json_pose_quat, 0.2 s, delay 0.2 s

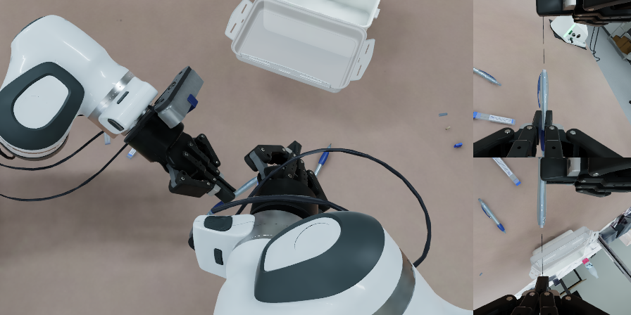R 289 -86 213, 84 -18 -51, 45 75 48, 1. L 262 6 122, -46 -73 -50, -85 20 49, 8. Camera 0 -3 799, 43 -1 -90, 0 -100 1
{"right": {"position": [0.289, -0.086, 0.213], "rotation": [0.485, 0.342, 0.799, 0.096], "gripper": 0.001}, "left": {"position": [0.262, 0.006, 0.122], "rotation": [0.489, 0.626, -0.599, 0.099], "gripper": 0.008}}

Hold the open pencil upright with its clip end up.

{"right": {"position": [0.287, -0.087, 0.212], "rotation": [0.484, 0.358, 0.792, 0.099], "gripper": 0.000}, "left": {"gripper": 0.005}}
